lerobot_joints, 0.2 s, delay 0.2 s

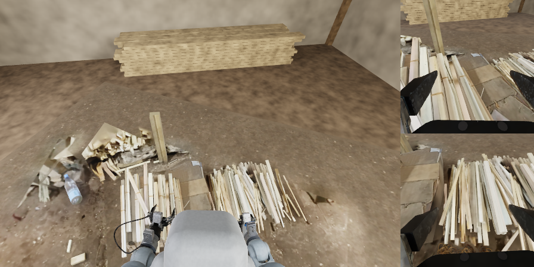R joints -90 65 23 115 22 -26 9, 433 -222 247, 82 11 -56, 14 -99 2, 101. L joints 103 -73 -32 -128 -14 12 0, 413 200 382, 95 -17 -28, -17 -98 1, 101. Camera -99 8 1463, 70 1 -71, 1 -100 0
{"right_j1.pos": -89.6, "right_j2.pos": 65.3, "right_j3.pos": 22.6, "right_j4.pos": 115.2, "right_j5.pos": 21.5, "right_j6.pos": -26.5, "right_j7.pos": 8.6, "right_grip.pos": 100, "left_j1.pos": 103.1, "left_j2.pos": -73.2, "left_j3.pos": -31.7, "left_j4.pos": -128.5, "left_j5.pos": -13.6, "left_j6.pos": 12.4, "left_j7.pos": 0.3, "left_grip.pos": 100}

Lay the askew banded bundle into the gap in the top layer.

{"right_j1.pos": -89.6, "right_j2.pos": 65.3, "right_j3.pos": 22.6, "right_j4.pos": 115.2, "right_j5.pos": 21.5, "right_j6.pos": -26.5, "right_j7.pos": 8.6, "right_grip.pos": 100, "left_j1.pos": 98.8, "left_j2.pos": -76.5, "left_j3.pos": -33.5, "left_j4.pos": -132.9, "left_j5.pos": -17.4, "left_j6.pos": 28.7, "left_j7.pos": -5.4, "left_grip.pos": 50}
